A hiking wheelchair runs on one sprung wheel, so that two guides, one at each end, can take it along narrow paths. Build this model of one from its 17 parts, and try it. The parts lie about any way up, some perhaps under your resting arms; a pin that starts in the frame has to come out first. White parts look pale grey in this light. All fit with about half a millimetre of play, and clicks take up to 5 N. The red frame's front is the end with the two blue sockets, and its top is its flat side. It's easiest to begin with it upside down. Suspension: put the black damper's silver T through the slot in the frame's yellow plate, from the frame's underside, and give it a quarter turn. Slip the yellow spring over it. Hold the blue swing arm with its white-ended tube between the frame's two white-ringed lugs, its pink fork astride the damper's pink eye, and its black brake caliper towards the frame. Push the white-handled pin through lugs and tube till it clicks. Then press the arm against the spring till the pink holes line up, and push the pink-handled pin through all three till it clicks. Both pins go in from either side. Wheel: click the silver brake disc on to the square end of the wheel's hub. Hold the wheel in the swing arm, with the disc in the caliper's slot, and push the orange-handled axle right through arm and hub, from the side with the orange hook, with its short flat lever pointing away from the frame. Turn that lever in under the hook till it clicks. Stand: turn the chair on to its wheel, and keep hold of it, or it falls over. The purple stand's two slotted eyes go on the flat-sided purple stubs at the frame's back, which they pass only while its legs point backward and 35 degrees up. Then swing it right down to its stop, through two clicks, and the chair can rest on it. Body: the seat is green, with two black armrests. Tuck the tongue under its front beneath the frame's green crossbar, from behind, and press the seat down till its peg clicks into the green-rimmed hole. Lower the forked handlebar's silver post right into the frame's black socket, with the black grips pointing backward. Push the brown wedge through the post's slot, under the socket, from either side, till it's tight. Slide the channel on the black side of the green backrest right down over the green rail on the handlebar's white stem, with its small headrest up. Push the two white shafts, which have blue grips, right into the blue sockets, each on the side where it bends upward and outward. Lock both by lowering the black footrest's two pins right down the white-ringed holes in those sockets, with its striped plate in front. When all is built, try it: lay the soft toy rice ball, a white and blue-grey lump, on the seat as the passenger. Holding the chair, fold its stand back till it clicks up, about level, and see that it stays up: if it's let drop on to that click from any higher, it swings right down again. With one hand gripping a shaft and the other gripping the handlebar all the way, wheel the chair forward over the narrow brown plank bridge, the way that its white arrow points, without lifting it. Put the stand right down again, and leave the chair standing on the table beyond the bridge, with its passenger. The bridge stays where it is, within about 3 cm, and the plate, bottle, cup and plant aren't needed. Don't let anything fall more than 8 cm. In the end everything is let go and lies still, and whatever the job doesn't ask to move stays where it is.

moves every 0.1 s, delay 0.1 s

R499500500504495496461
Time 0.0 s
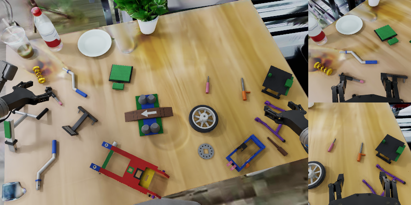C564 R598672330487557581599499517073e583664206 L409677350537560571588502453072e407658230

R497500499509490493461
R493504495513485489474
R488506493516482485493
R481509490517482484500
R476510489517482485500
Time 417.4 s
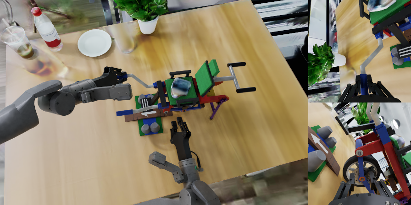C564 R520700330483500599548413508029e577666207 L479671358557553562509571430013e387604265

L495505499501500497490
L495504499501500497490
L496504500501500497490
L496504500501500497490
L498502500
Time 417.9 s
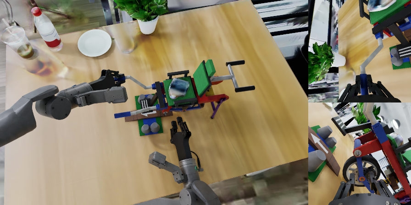C564 R520700330483500599548413508029e577666207 L477673357560550562513571431013e387605264

hold
hold
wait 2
R502500500497501506500
R504500500494501512500
R514500501492502519500
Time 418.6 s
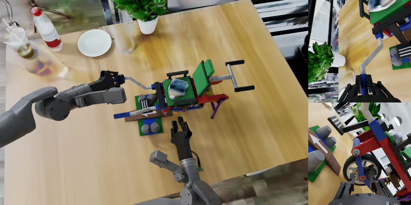C564 R521701330484501599551415509029e577666206 L477674357561549563514571431013e387605263

R525501502490503524500
R537502503489503525500
R543502504489503525500
R549502505490503525500
R550502505490503525500
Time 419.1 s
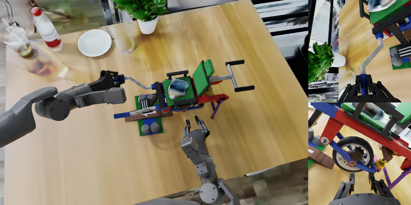C564 R537702331485513598586453520029e582663200 L477674357561549563514571431013e387605263

R548502504489503524500
R543501504489503524500
R531500503491503522500e502497492
R522501502492503519500e497500494
R511501501493503515500
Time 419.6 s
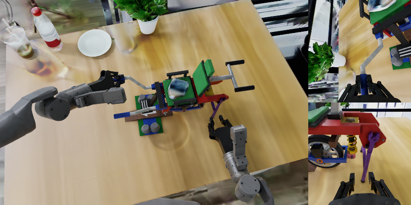C564 R557703333481523595598499520029e588660196 L477674357561549563514571431013e387605263

R506500501496502510500
R500499500498500505500
hold
hold
hold
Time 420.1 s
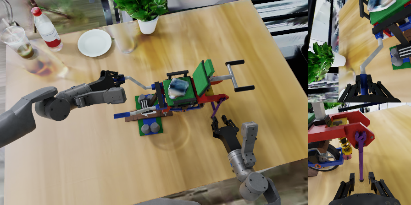C564 R559703333479526594598513518029e587660195 L477674357561549563514571431013e387605263

hold
R498503509
R496505516
R494504517
R495503514
R495503512
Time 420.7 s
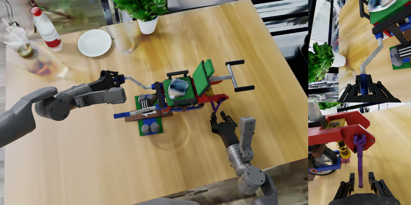C564 R559704338479526594598512518029e586662200 L477674357561549563514571431013e387605263

R495503510
R496503508
R496503506
R496503506500501500500
R496502505
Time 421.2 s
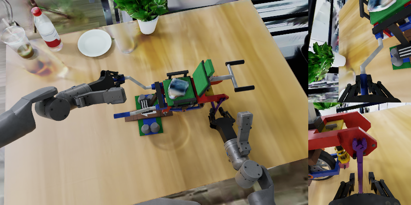C564 R558705343480526594598512518029e584663204 L477674357561549563514571431013e387605263

R497501505
R498502505
R498502503500500501471
R497501501500500501471
R498500501501500500484
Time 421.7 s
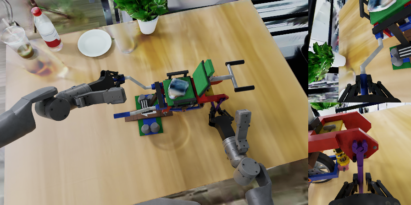C564 R557706344480526595598513517013e583664206 L477674357561549563514571431013e387605263

R498500501501500500491
R498501500500500500490
R498501500500500500490
R498501500
R498500500
R498500500
R498501500
R498501500
R498500500
R498500500
R498501500
hold
R498500500
R498500500
R498501500
hold
R502501501501500495490
R505501501502500490490
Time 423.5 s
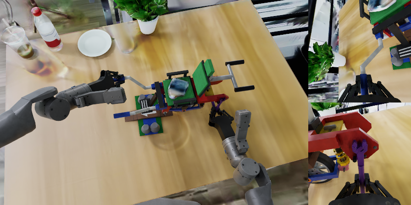C564 R558706345481525595598511517010e583664206 L477674357561549563514571431013e387605263

R510501502504500483490
R513500503505500479490
R513498504504500478490
R514497504504500478490
R514495503505500478490
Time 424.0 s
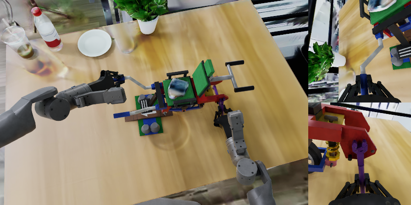C564 R564705346490524596596476516010e587663207 L477674357561549563514571431013e387605263

R514494503505500478490
R513493503504500478490
R513492504504500478490
R512490503505500478490
R512489503505500477490
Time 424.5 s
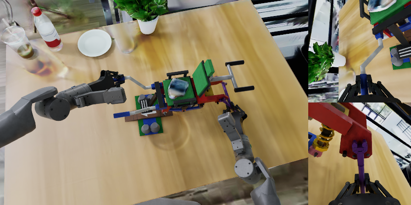C564 R571702347499520598577438513010e592660209 L477674357561549563514571431013e387605263

R511488503505500477490
R510488502505500478490e505498502
R509487502505500478490e504498501
R508486502504501478490
R507485501504501478490
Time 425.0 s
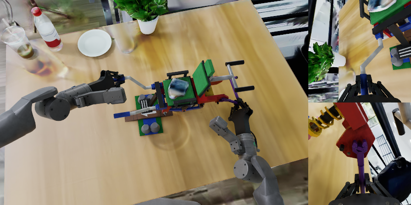C564 R576696348505511599547412508010e596659210 L477674357561549563514571431013e387605263

R505484501505500478490
R504486501505500480490
R503487501504500482490
R502490501503500487490
R501493501502500491490
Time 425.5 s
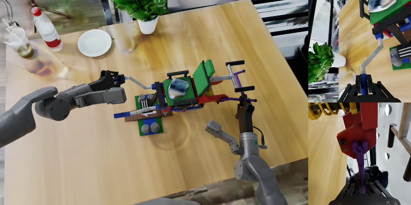C564 R579688348509502600509400501010e600656212 L477674357561548563514571431013e387605263

R501496501501500495490
hold
hold
hold
R500500500500500500518
R500500500500500500518
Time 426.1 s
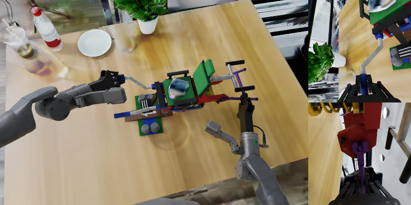C564 R579687348509500600503400500011e601656213 L477674357561548563514571431013e387605263

R500500500500500500514
hold
hold
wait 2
R499500495
R499500490
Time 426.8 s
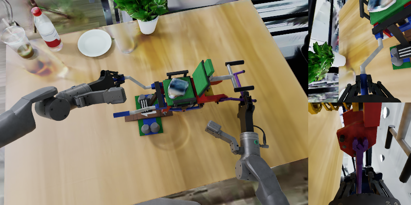C564 R579687348509500600502400500026e601655212 L477674357561549563514571431013e387605263

R499501481
R499500475
R499501474
R499501476
R500502486
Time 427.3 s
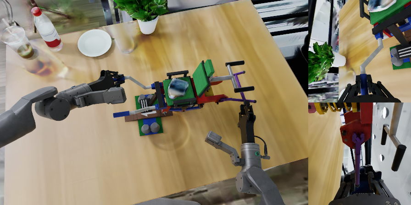C564 R578686338509500600502400500026e604653206 L477674357561549563514571431013e387605263

R500502495
hold
hold
R500497498500493500505
R500495497501486500505
R504486498501479498500
